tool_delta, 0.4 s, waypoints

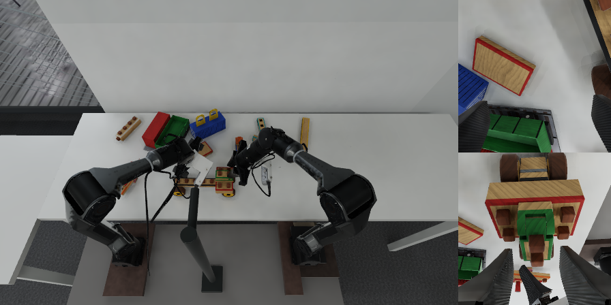R 11 736 404, -51 86 1, -2 0 -100, 39. L -144 776 469, -3 91 40, -46 34 -82, 83. Camera 889, 0 84 54, 100 0 0

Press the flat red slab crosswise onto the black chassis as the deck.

R501501500500500500499 L499476517498519459501
